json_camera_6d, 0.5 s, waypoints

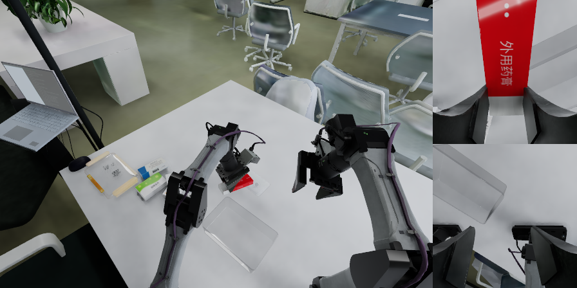R 269 140 660, -21 48 85, 95 30 7, 72. L 49 159 856, 32 70 64, 42 50 -76, 39. Camera 837, -1 -70 -72
{"right": {"position": [0.269, 0.140, 0.660], "rotation": [0.219, -0.826, 0.519, 0.953, 0.295, 0.068], "gripper": 0.072}, "left": {"position": [0.049, 0.159, 0.856], "rotation": [0.848, -0.514, 0.133, 0.422, 0.499, -0.757], "gripper": 0.039}}

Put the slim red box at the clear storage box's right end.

{"right": {"position": [0.219, 0.162, 0.647], "rotation": [0.409, -0.669, 0.620, 0.815, 0.574, 0.082], "gripper": 0.063}, "left": {"position": [0.051, 0.155, 0.748], "rotation": [0.721, -0.644, 0.258, 0.534, 0.279, -0.798], "gripper": 0.033}}
